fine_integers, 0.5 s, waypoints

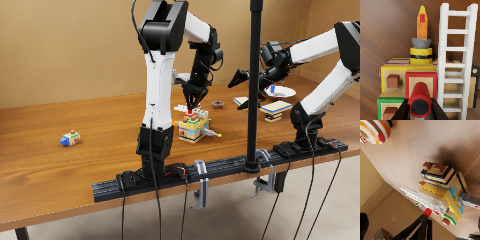R 238 -120 134, 44 66 -60, -81 0 -59, 96. L 240 47 118, 19 15 -97, 62 -78 0, 18. Camera -722 420 517, 87 -30 -40, -33 -95 -1
23770,-12046,13370,-17552,13621,792,9551,24035,4723,11785,-28724,-10034,-3551,1780

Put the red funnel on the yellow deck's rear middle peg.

23763,-12040,13377,-17539,13621,794,9577,23803,5013,11461,-28704,-9868,-3496,0
